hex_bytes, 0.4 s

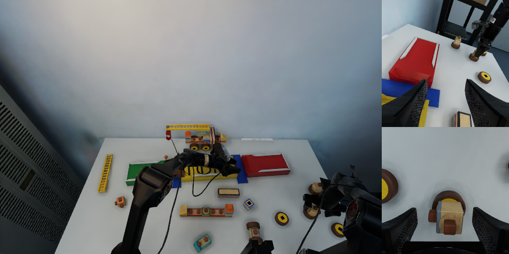R 507 823 314, 0 100 -2, -94 1 35, 73. L 189 741 478, 94 33 1, 11 -28 -95, 52. Camera 872, -1 72 70, 100 1 0

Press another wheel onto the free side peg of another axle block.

8077FC84B80080080043580080080080080080075B
